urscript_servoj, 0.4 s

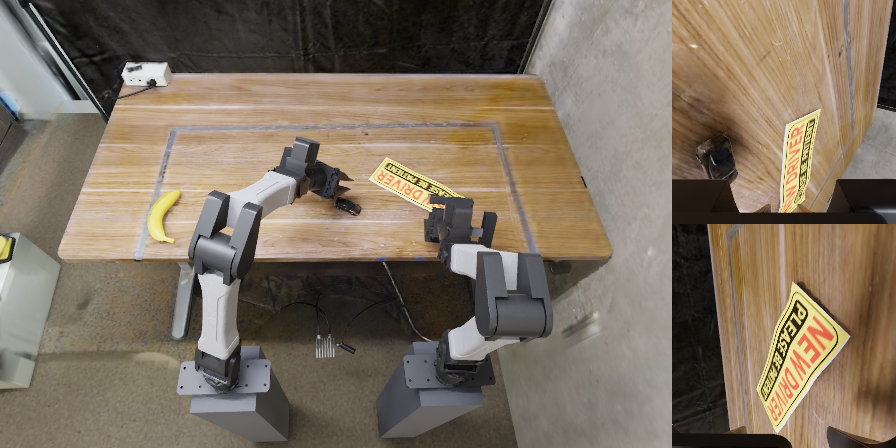R joints -3 85 29 24 8 91, 394 -249 77, 82 -17 -54, -54 4 -84, 70. L joints -23 117 81 -8 15 -85, 458 -41 103, 54 -52 -66, 58 -34 74, 23. Camera -195 25 965, 52 -3 -85, -3 -100 2
servoj([-0.0522, 1.4904, 0.5067, 0.4107, 0.1337, 1.5805]) # right
rq_move(13) # right
servoj([-0.4048, 2.0384, 1.4205, -0.1380, 0.2701, -1.4890]) # left
rq_move(176) # left

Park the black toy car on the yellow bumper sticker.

servoj([-0.0408, 1.5825, 0.4964, 0.6037, -0.0441, 1.2103]) # right
rq_move(7) # right
servoj([-0.3109, 1.8639, 1.1564, -0.0216, 0.3017, -1.4564]) # left
rq_move(173) # left
